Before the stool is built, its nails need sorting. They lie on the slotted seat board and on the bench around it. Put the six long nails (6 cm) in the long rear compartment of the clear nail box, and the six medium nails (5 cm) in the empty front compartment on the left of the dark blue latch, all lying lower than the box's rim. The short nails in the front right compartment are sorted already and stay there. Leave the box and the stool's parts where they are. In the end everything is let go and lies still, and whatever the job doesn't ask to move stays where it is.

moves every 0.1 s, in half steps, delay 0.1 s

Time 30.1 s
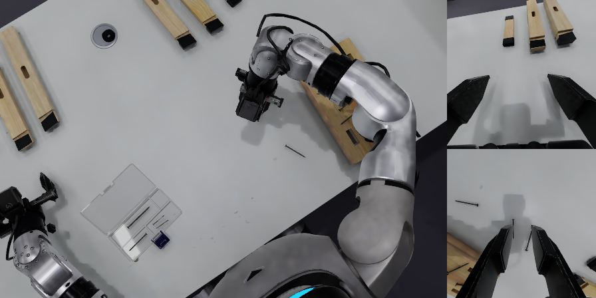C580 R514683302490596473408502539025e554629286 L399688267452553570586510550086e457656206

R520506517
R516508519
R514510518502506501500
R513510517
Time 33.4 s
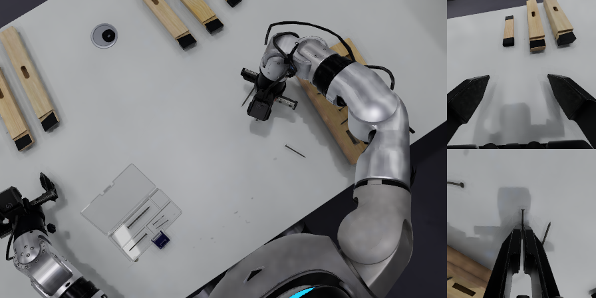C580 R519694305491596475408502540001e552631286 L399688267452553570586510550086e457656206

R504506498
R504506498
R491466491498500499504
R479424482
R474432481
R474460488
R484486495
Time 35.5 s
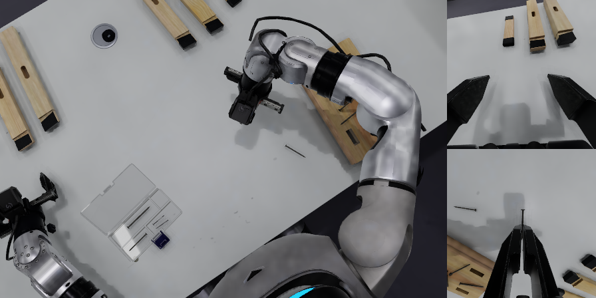C580 R509681299489596475410501543001e553625287 L399688267452553570586510550086e457656206

R433494456501512506500
R437496454501512506500
R439496455501512506500
R438496453501512506500
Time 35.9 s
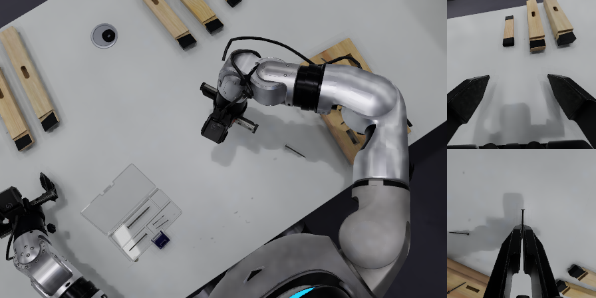C580 R497680291485596475412498548001e547626288 L399688267452553570586510550086e457656206

R438496453501512506500
R442496450502512504500
R445496450502512504500
R446498448503512507500
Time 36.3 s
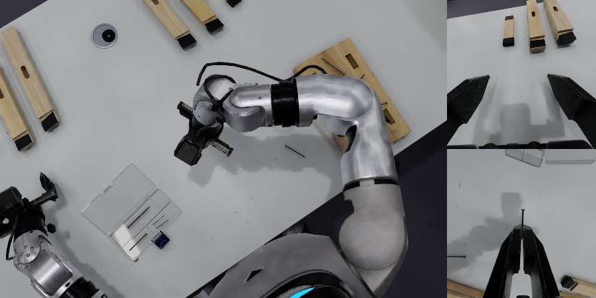C580 R486680282480595476415496553001e540627287 L399688267452553570586510550086e457656206

R447498447503514507500
R450498446503514507500
R450498446503514507500
R453498446503512507500
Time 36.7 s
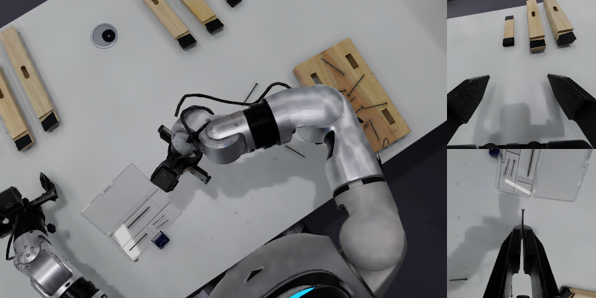C580 R477680271476594478419493558001e531630285 L399688267452553570586510550086e457656206

R454498444504512505500
R457500444504512505500
R458502442503514507500
R461502445503514507500
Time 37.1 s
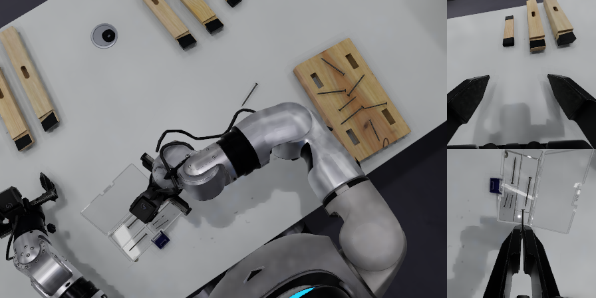C580 R468680259472594479422490562001e521633280 L399688267452553570586510550086e457656206

R462504443503514507500
R475504470504510505500
R479506475505510504500
R478506472504510505500
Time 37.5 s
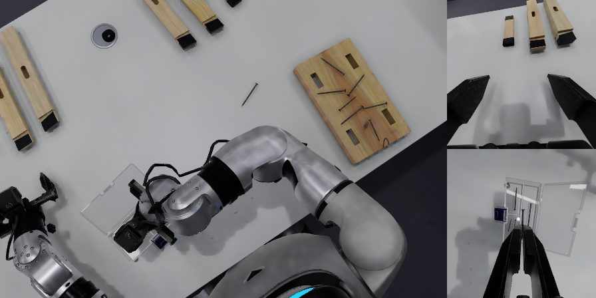C580 R463680249468593481426488567001e514637272 L399688267452553570586510550086e457656206

R478506462502508504500
R486504482502506504500
R488506489505506504500
R489508485502504504500
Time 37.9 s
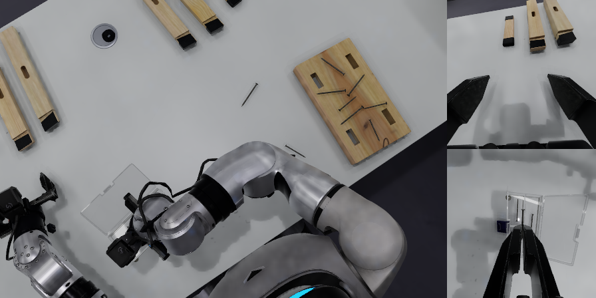C580 R460681243466593483429487569001e510639267 L399688267452553570586510550086e457656206

R490510483
R491508486502504504500
R491508486
R492508487
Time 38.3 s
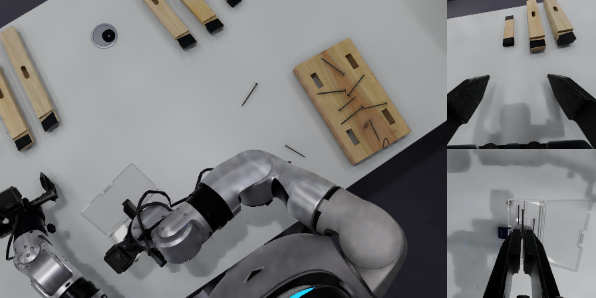C580 R459683240465592483431487571001e509640265 L399688267452553570586510550086e457656206

R491508489
R494506488502502504500
R496504492
R498502496
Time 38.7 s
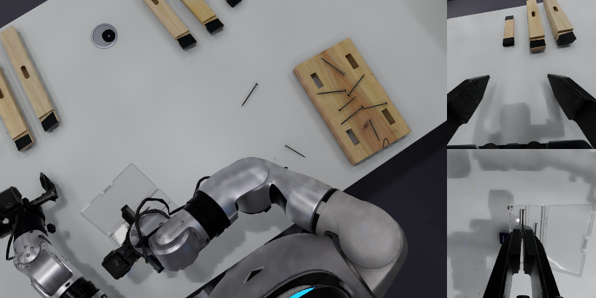C580 R458684239465592484432486572001e509641262 L399688267452553570586510550086e457656206

R497500498
R498500496
R498500496
R498500496
R498498496
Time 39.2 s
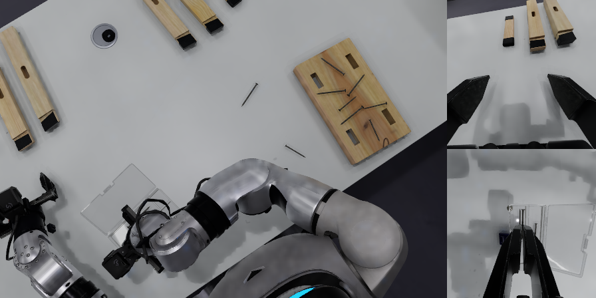C580 R458684239464592485432485572001e509642262 L399688267452553570586510550086e457656206

hold
hold
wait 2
R501510498
R501520498501502498500
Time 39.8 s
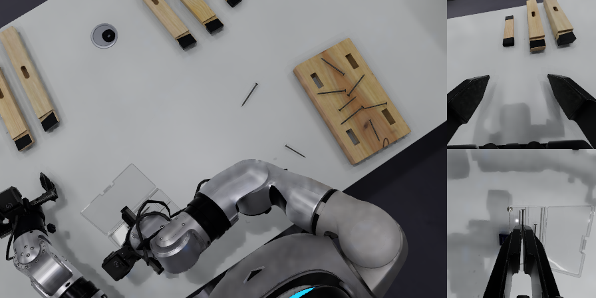C580 R457684238463592485432485572001e509642262 L399688267452553570586510550086e457656206

R500528500
R499530502
R499522502
R499514502
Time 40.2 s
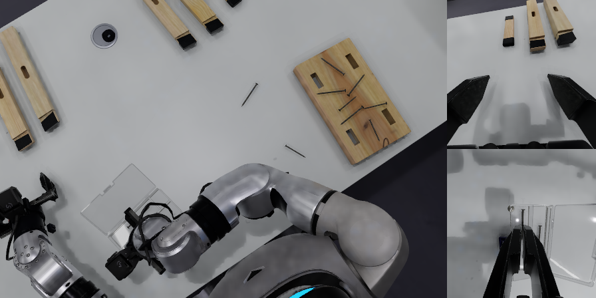C580 R458689238464592486433485572001e510644261 L399688267452553570586510550086e457656206

R499506502500500500514
R499502502500500500508
R503474502
R506446505
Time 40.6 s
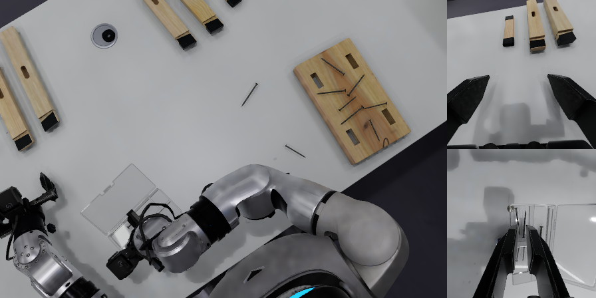C580 R458689238464592486433484572009e510644261 L399688267452553570586510550086e457656206

R514446528500498497500
R521464552497496493500
R525480568497496493518
R523484564496494495518
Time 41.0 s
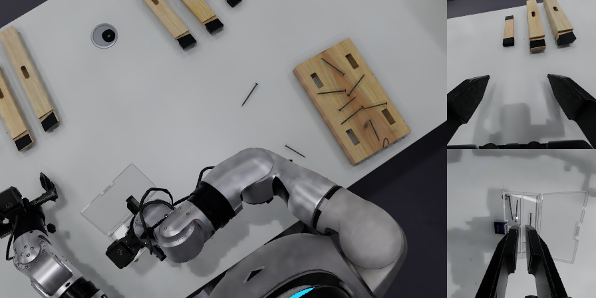C580 R460682246465593488432484572012e511639267 L399688267452553570586510550086e457656206

R524488562497492493509
R525492565497490493500
R527492564499490494500
R529492563499492494500
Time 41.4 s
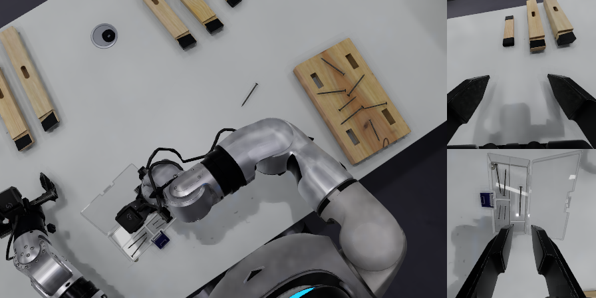C580 R465681259470594486429487570025e517634276 L399688267452553570586510550086e457656206

R530492564500492493500e539464535
R532492565499492494500e539464531
R538494567497494493500
R539494565497494493500
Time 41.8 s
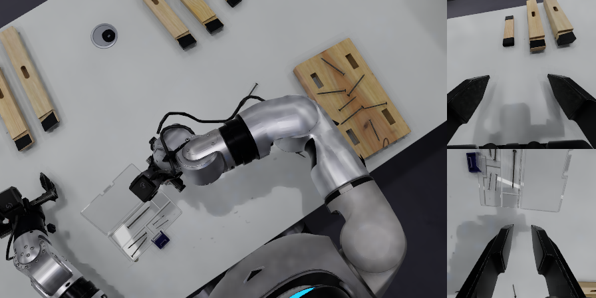C580 R471680271474596486426489567025e524629283 L399688267452553570586510550086e457656206

R539492565500494493500
R539492568502494494500
R541492569504494495500
R544492569502494497500
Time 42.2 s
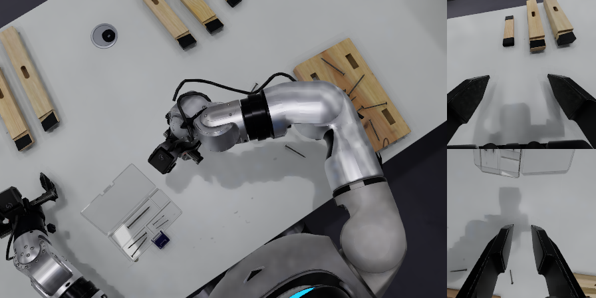C580 R479680282480597485423494564025e532626286 L399688267452553570586510550086e457656206

R547494568501494496500
R549496568502494494500
R552496565502496494500
R556496566504496495500
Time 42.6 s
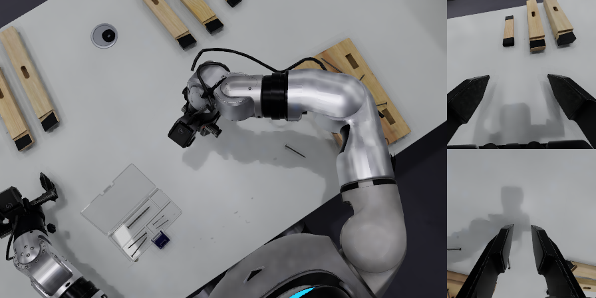C580 R488680293484598485420496560025e538624288 L399688267452553570586510550086e457656206

R559498562501496496500
R559498562502496494500
R560498561502498494500
R563498560504498495500
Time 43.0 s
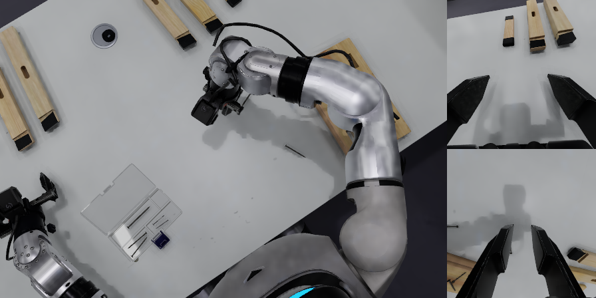C580 R498681303489598485418500557025e543624288 L399688267452553570586510550086e457656206

R544496542
R539500535501500498500
R538506533501500498500
R543508536
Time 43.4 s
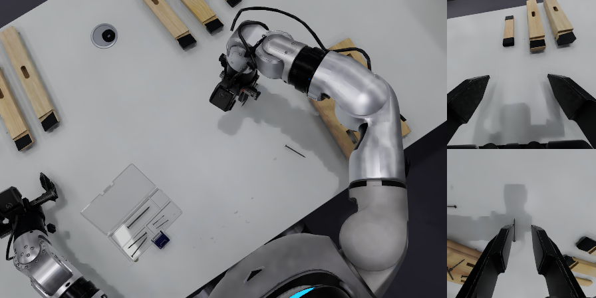C580 R506683309492599486416501555025e545624288 L399688267452553570586510550086e457656206

R529502528
R522506524503502500500
R518510520
R517512517
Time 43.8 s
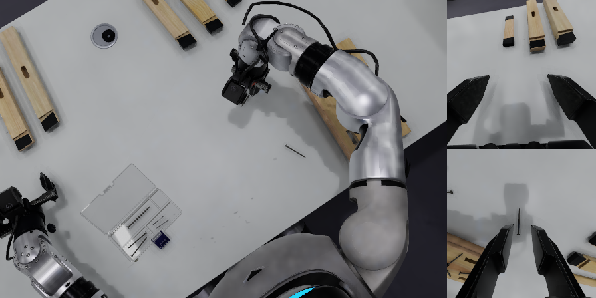C580 R511685312494599486416503554025e546625288 L399688267452553570586510550086e457656206

R514508518
R514506515
R512506514
R512508514503504500500
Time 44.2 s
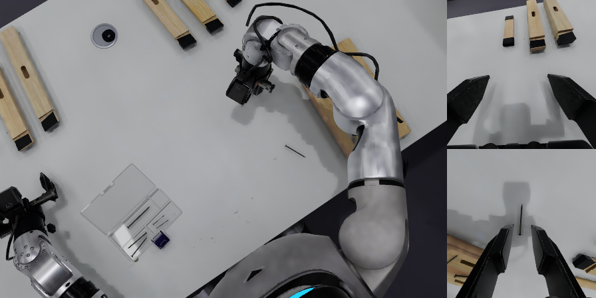C580 R513688314494599486415503553025e545627288 L399688267452553570586510550086e457656206

R511506515
R509502514
R508496513
R507494510
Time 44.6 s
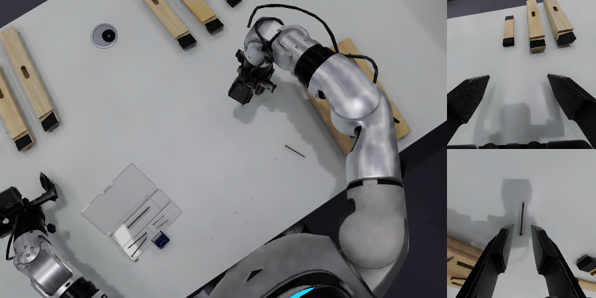C580 R514690314495599486415503553025e544628287 L399688267452553570586510550086e457656206

R504494508
R504494508
R506494509
R504494508
R503496507
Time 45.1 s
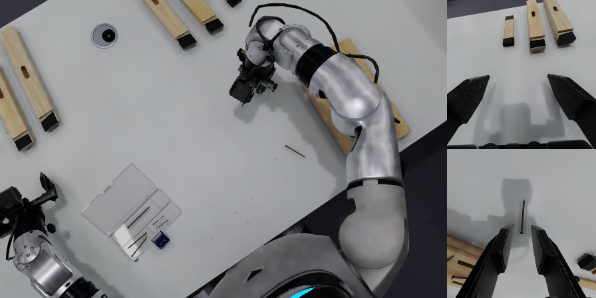C580 R515689315495599487416503554025e545628287 L399688267452553570586510550086e457656206

R500496503
R499496502
hold
hold
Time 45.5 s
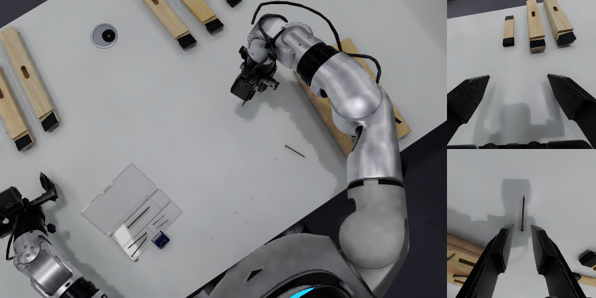C580 R515689316495599487417503555025e545628287 L399688267452553570586510550086e457656206

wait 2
R493512490498502499494
R487524481498504499494
R490528483500504500491
R497526490500502500494
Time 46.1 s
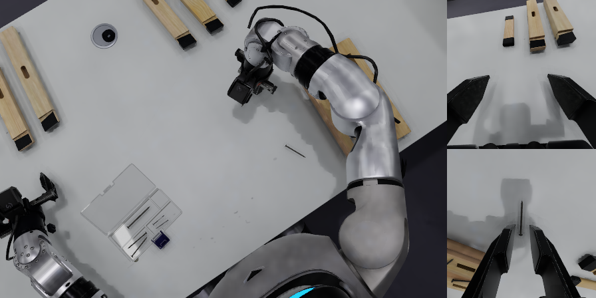C580 R513691314494599487417503556019e544628287 L399688267452553570586510550086e457656206

R501524498
R503524500
R507516500500500497495
R507510500500500497495
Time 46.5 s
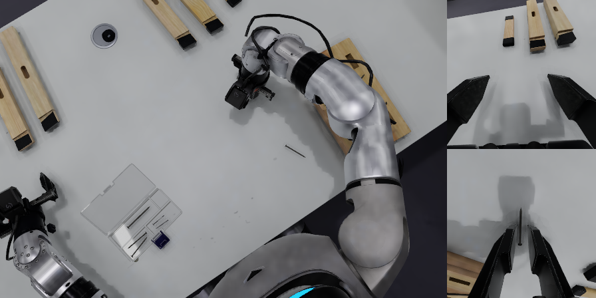C580 R512694313493599487417502556014e544630287 L399688267452553570586510550086e457656206

R506508499500500497493
R504506501501500498494
R503506500501500498495
R504508498
